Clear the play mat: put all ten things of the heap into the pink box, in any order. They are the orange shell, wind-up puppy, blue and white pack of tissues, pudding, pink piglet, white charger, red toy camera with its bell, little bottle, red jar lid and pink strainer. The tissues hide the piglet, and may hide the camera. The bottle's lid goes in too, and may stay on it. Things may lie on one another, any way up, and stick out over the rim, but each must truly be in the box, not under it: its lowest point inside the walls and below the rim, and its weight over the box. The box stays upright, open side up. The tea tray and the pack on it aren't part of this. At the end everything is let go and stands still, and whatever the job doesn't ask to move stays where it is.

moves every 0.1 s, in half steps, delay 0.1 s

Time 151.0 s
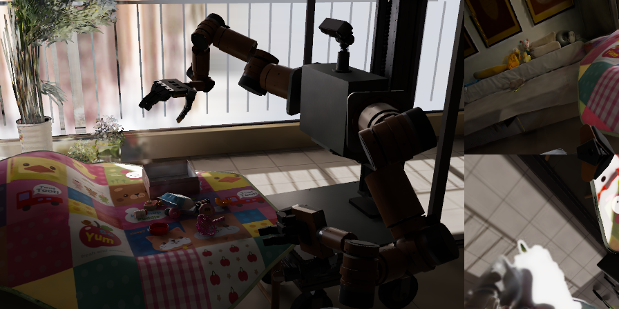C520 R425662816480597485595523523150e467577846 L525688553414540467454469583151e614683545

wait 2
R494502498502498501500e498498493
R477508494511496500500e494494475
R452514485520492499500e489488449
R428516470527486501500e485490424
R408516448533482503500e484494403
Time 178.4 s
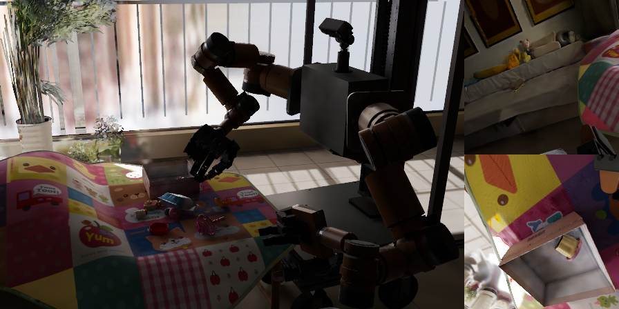C520 R472683704474596508580517557040e473588780 L525688553414540467454469583151e614683545

R499444497e522440514
R499482497e514478497
hold
hold
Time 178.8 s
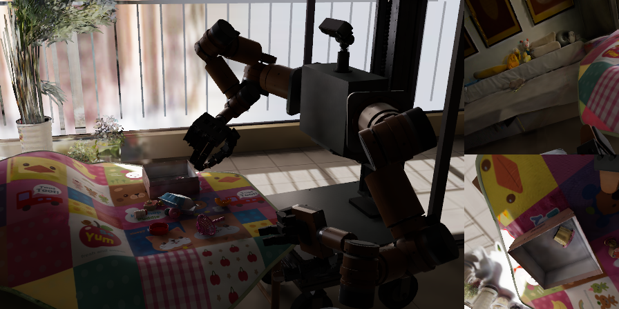C520 R472678703474596507580518557040e475580783 L525688553414540467454469583151e614683545

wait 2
R490504503e493500508
R467510514503504497500e480500525
R440518530508506495500e467498550
R418524545511508493500e457500572
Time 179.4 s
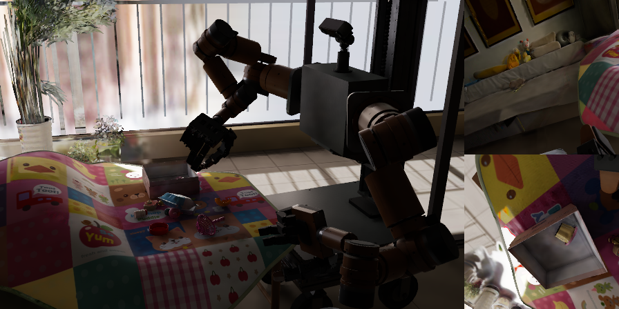C520 R466680706476596511581514556040e471580789 L525688553414540467454469583151e614683545

R400530564514512490500e453502589
R394534583515514488500e454504603
R397536597513514488500e461508607
R406540607514512486500e471510609
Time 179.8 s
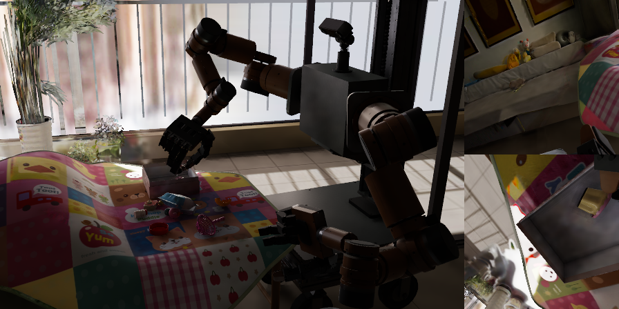C520 R442689726487596525587499549040e462582810 L525688553414540467454469583151e614683545

R421538608514510486500e480510601
R439534599510510489500e490512588
R456526580507508492500e495510568
R476516549506504494500e498506540
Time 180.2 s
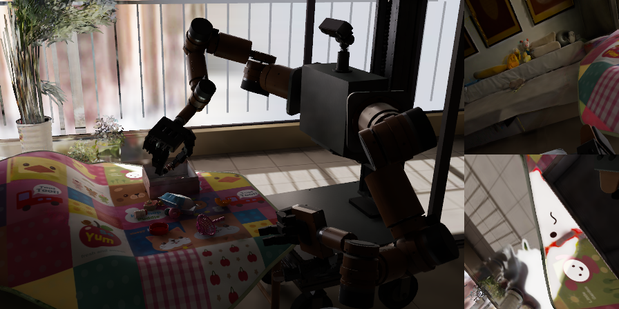C520 R431695744496595532589489544040e459583825 L525688553414540467454469583151e614683545

R491506518e501502515
hold
hold
hold
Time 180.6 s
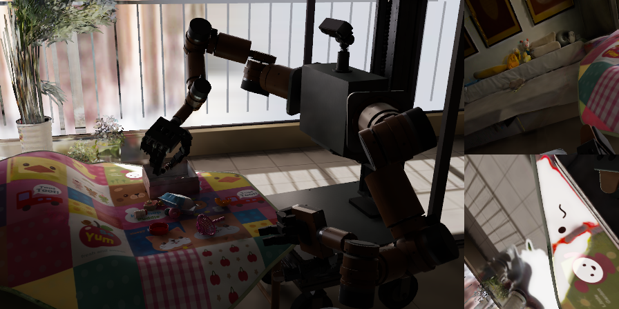C520 R430697746497594533589488543040e459585829 L525688553414540467454469583151e614683545

hold
R500512500
R500524500
R500528500
R500516500
R500512500
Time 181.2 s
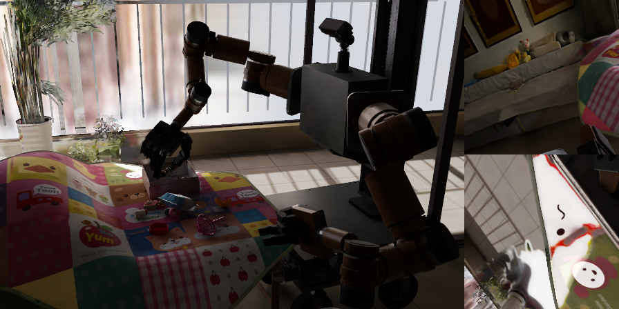C520 R430701746497594533589487543040e458588828 L525688553414540467454469583151e614683545

R500514500
R499510502500500500537
R500502500500500500537
R500500500500500500511
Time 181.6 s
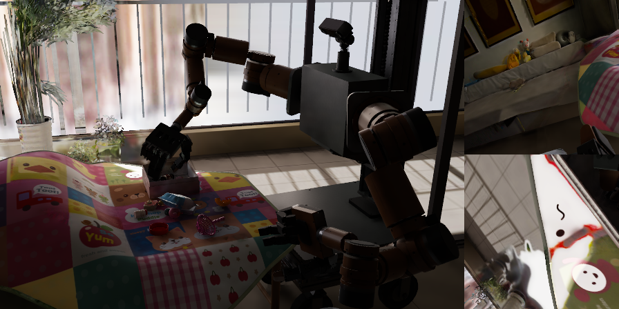C520 R430703746497594533589487543076e457589828 L525688553414540467454469583151e614683545

hold
hold
hold
hold
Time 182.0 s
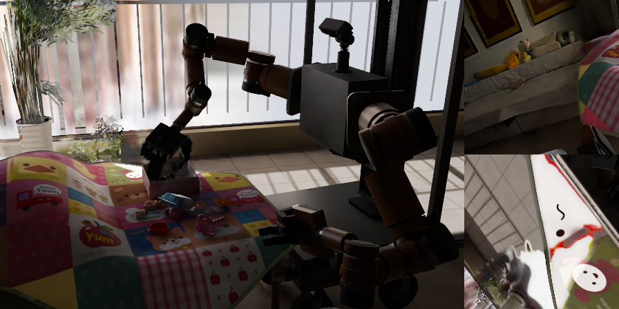C520 R430701746497594533589487543075e459584828 L525688553414540467454469583151e614683545

hold
R500450500
R500402500
R506390472497500501540
R512398449497500501540
R508444467499500502540
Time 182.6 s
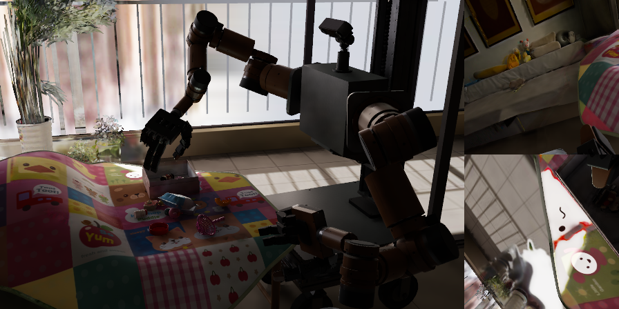C520 R432682741498594533589487543115e464574828 L525688553414540467454469583151e614683545

R500484489499500502536
R500500500500500500519
hold
hold
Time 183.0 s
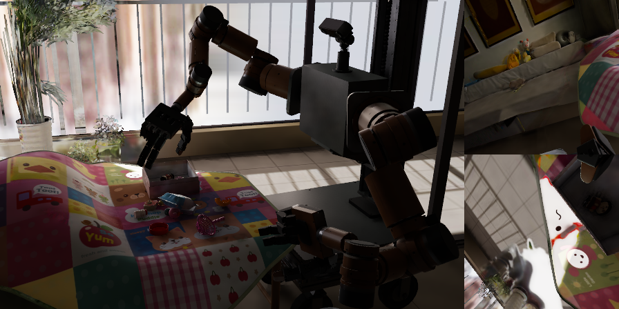C520 R432680740497595532589488543150e466571823 L525688553414540467454469583151e614683545

hold
R498498470497500503500e497506478
R500494389489498507500e489526426
R523496302478496507500e483558371
R564510257470498502500e491592342
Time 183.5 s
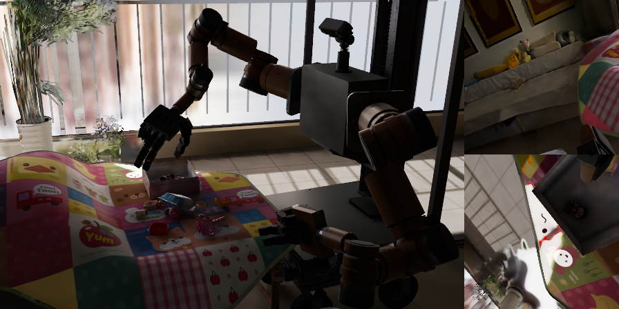C520 R435678710492598520590498545150e466580807 L525688553414540467454469583151e614683545

R599530266469504491500e506612343
R609538316474508482500e518608373
R579530392484508486500e519574424
R533514461494502494500e508530471
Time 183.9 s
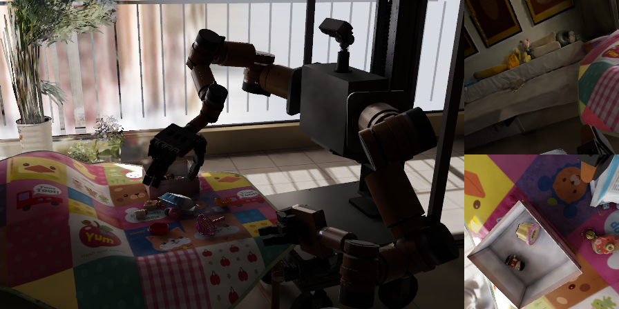C520 R451684678501600505591497540150e466594787 L525688553414540467454469583151e614683545

R507504492
hold
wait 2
R500512500
R500524500
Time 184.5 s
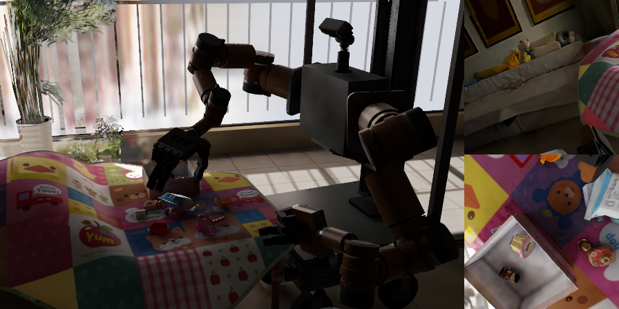C520 R452686677502600504591497541150e467599784 L525688553414540467454469583151e614683545

R501530503
R501528503
R500528500
R500530500
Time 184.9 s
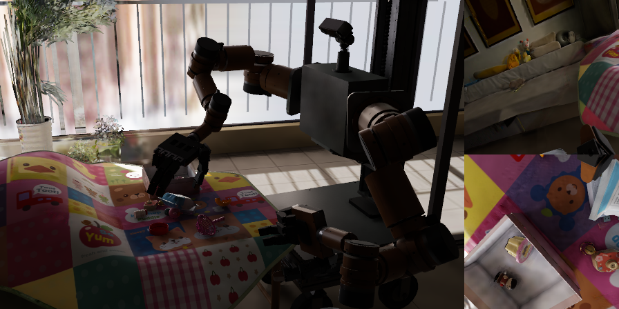C520 R452692677502600504591497541150e467603783 L525688553414540467454469583151e614683545

R500528500
R500528500
R502528501
R502528501
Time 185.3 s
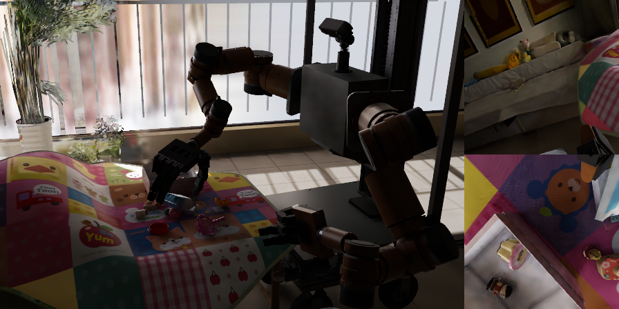C520 R452697677502600504591497541150e467608782 L525688553414540467454469583151e614683545

R500530500
R500530500
R502528501
R499528502
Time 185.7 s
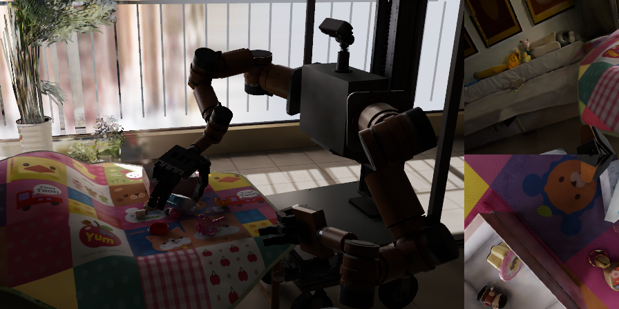C520 R452704677502600504591497541150e467613780 L525688553414540467454469583151e614683545

R499524502
R502518501
R502512501500500500482
R500506500500500500482
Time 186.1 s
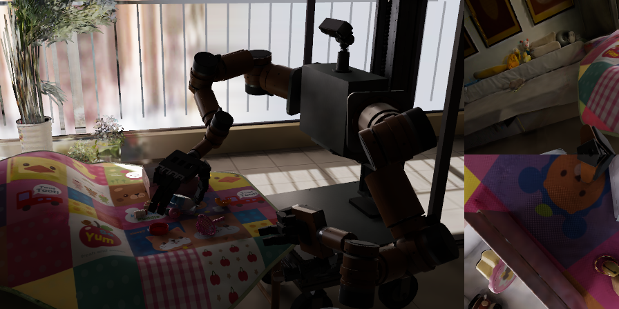C520 R452707677502600504591497541132e467616780 L525688553414540467454469583151e614683545

R500504500500500500490
R500504500500500500490
R500504500500500500489
R500504500500500500490
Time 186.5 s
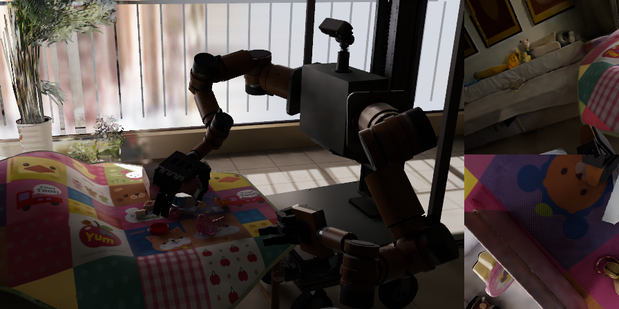C520 R452708677502600504591497541113e467616780 L525688553414540467454469583151e614683545

R500502500500500500489
R500500500500500500491
R500500500500500500466
R500500500500500500468
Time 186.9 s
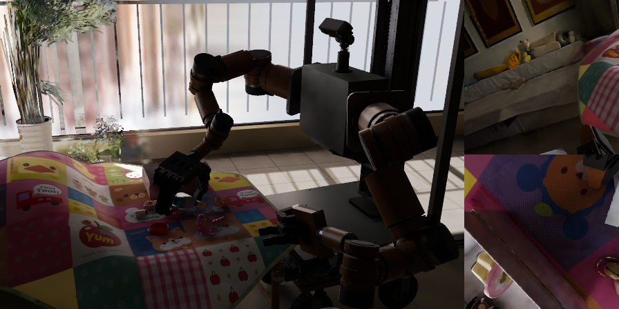C520 R452708677502600504591497541078e467615780 L525688553414540467454469583151e614683545

R500452500500500500495
R500404500
R497432497
R499480497
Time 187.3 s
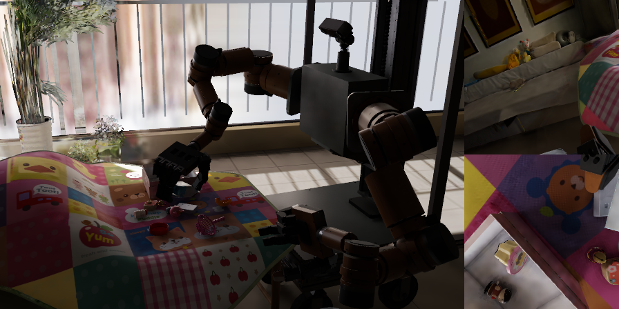C520 R452696677502600504591497541071e467608782 L525688553414540467454469583151e614683545

hold
hold
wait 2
R496496501e499496504
R485486507500494500500e489488517
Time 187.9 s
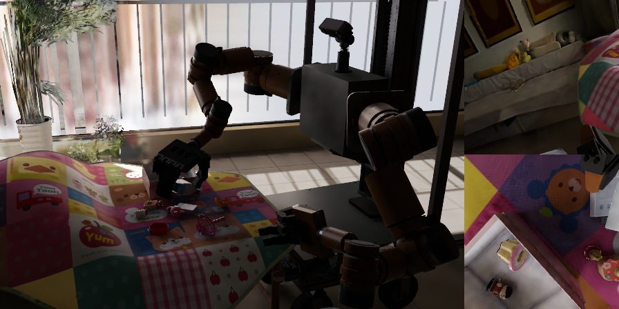C520 R452696677502600504591497541071e466606784 L525688553414540467454469583151e614683545

R470474519500488500500e479476539
R456466533500486500500e473468558
R450462550502482501500e469464574
R447462570506480500500e469458591
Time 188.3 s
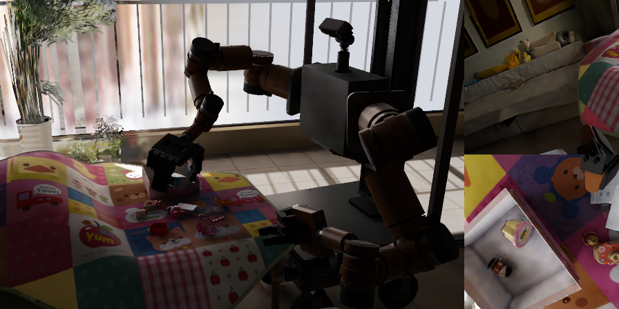C520 R443688686502600506584495554071e461599797 L525688553414540467454469583151e614683545

R448464592509480499500e476458602
R456470610511480498500e481458610
R463480625516484497500e491464614
R471486634517486493500e498470612
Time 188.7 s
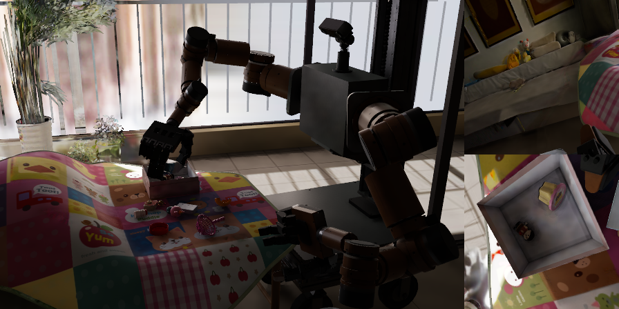C520 R436683710503599517575486565071e458592819 L525688553414540467454469583151e614683545

R480492633518488492500e507476605
R486500627519492494500e511484593
R495500607515496495500e513488577
R499500580510498495500e511494557
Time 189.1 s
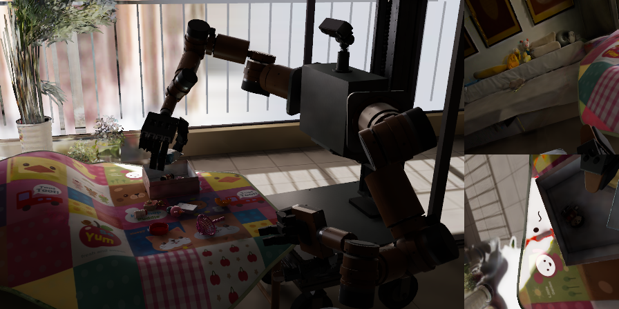C520 R434683735507595529570474566071e459588836 L525688553414540467454469583151e614683545

R498502548507498498500e506502536
R498500518e502502513
hold
hold
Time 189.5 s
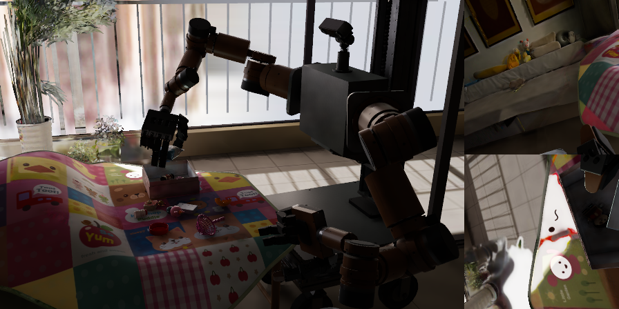C520 R434683739507595531570473566071e460588841 L525688553414540467454469583151e614683545

hold
hold
R500512500
R500524500
R502528501
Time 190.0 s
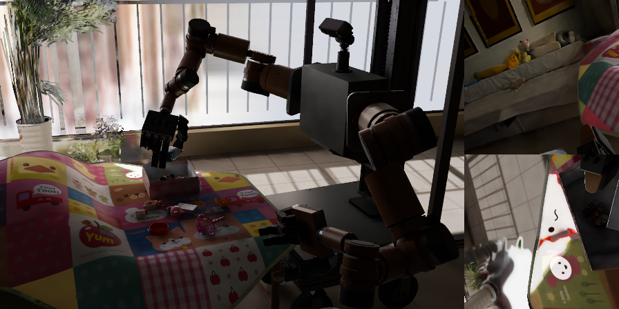C520 R434687739507595531570473566071e459590840 L525688553414540467454469583151e614683545

R502528501
R500528500
R500524500
R500524500
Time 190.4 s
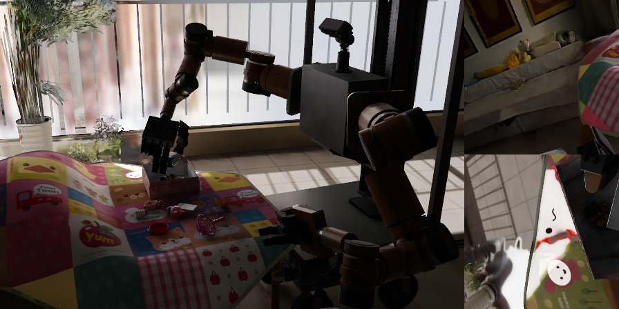C520 R434692739507595531570473566071e458594840 L525688553414540467454469583151e614683545

R500528500
R500530500
R500528500
R500528500
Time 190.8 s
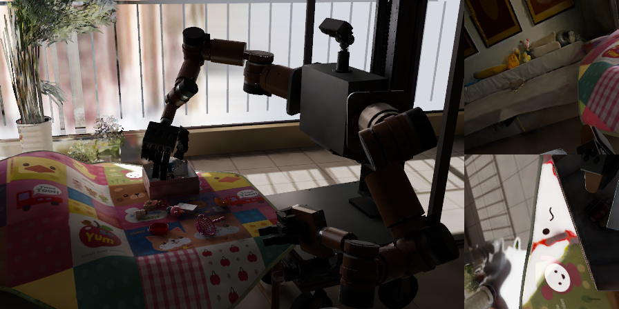C520 R434697739507595531570473566071e457598840 L525688553414540467454469583151e614683545

R500524500
R502518501
R502516501
R500510500501500498523
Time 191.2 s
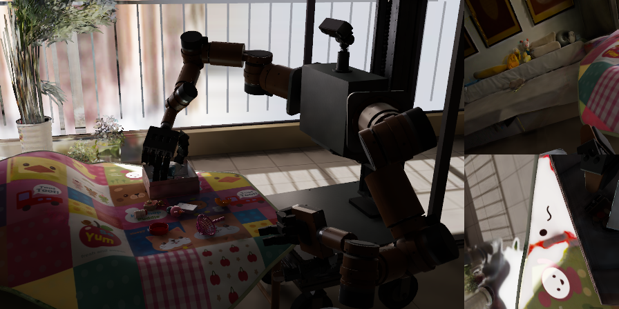C520 R434702739507595531570473566071e456602840 L525688553414540467454469583151e614683545

R500504500501500498523
R498500499500500500506
hold
hold
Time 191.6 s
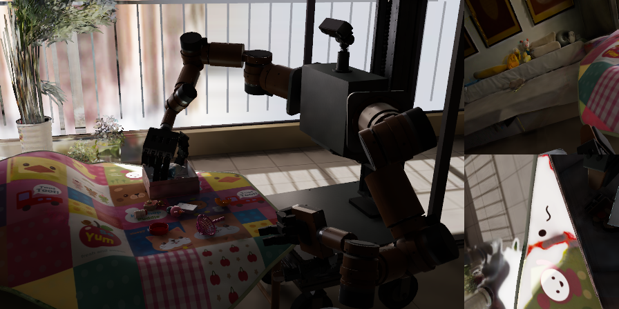C520 R434702739508595532569472566092e456603840 L525688553414540467454469583151e614683545

hold
hold
R500500500500500500509
R500500500500500500509
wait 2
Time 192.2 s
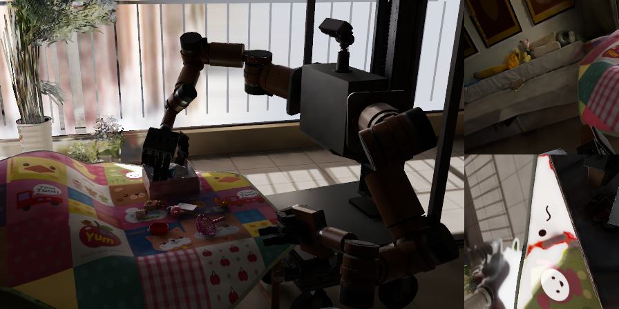C520 R434702739508595532569472566100e456603840 L525688553414540467454469583151e614683545

hold
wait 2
R500500500500500500510
R500500500500500500510
hold
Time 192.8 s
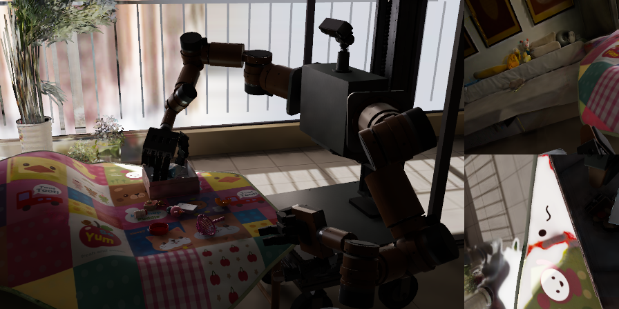C520 R434702739508595532569472566110e456603840 L525688553414540467454469583151e614683545

hold
hold
hold
hold
R500500500500500500512
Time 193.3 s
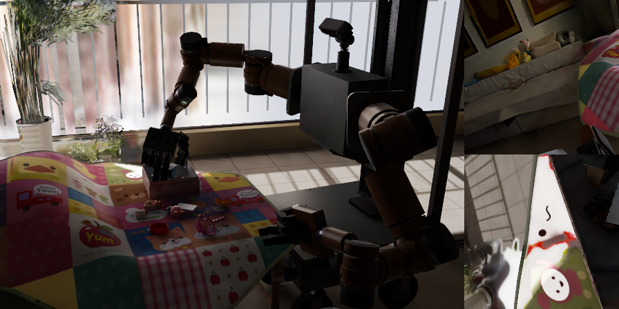C520 R434702739508595532569472566114e456603840 L525688553414540467454469583151e614683545

R500500500500500500512
hold
hold
hold
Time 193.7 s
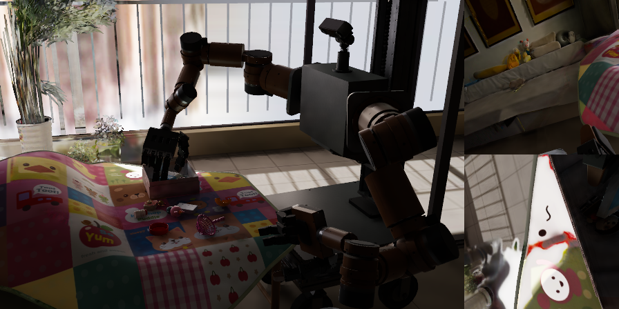C520 R434702739508595532569472566121e456602840 L525688553414540467454469583151e614683545

hold
R500468500
R500434500
R498422499
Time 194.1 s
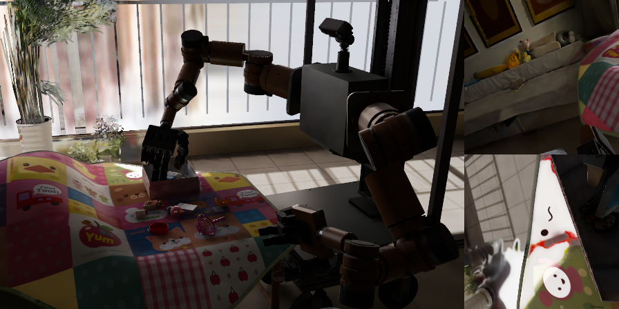C520 R434693739509594532570472566121e457596840 L525688553414540467454469583151e614683545

R498424499
R499450497499500502460
R499476497499500502460
R502492501500500500495
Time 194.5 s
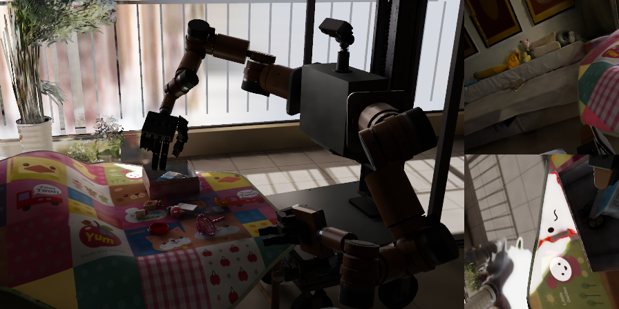C520 R434684739508595531570472566078e459589840 L525688553414540467454469583151e614683545

hold
hold
hold
hold
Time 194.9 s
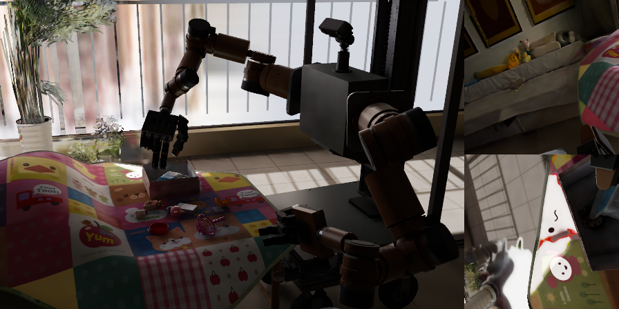C520 R434684739507595531569473567076e459589839 L525688553414540467454469583151e614683545

hold
R497498490497498501500e499506497
R488490464493498508500e493510485
R477480428486500514500e489512464
R470472396482498521500e485522448
R469462368475500523500e484532433
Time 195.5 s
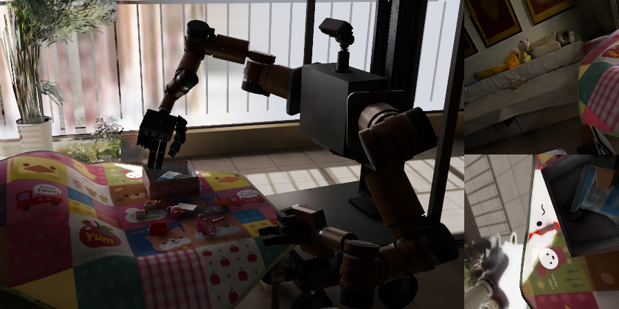C520 R429680725497597522571487569076e458592833 L525688553414540467454469583151e614683545

R474454348470502525500e484542420
R477450339465506526500e488552410
R484446339462512522500e494564404
R487450348463518521500e504574401
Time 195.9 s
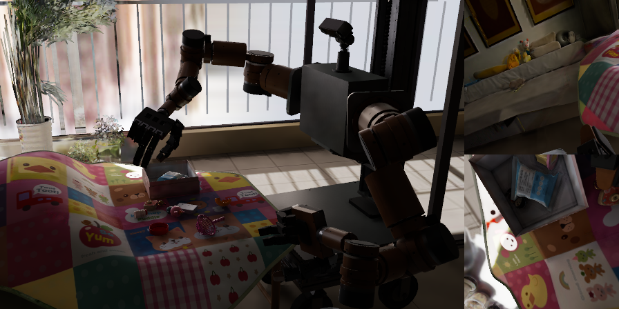C520 R422668691477597497574520564076e456603815 L525688553414540467454469583151e614683545

R489460366464526512500e513582400
R489476394468534507500e524588404
R486498427472542501500e534592410
R487526459477546492500e544594418
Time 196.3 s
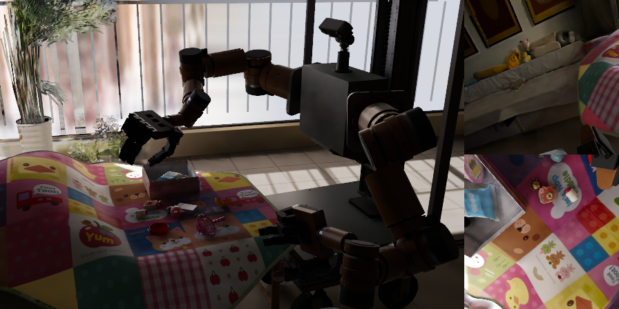C520 R417662667466592481587539530076e462623793 L525688553414540467454469583151e614683545

R491554488486548486500e552590427
R496580516496550482500e559584436
R508598537502550477500e562576446
R520606550506546477500e561566456
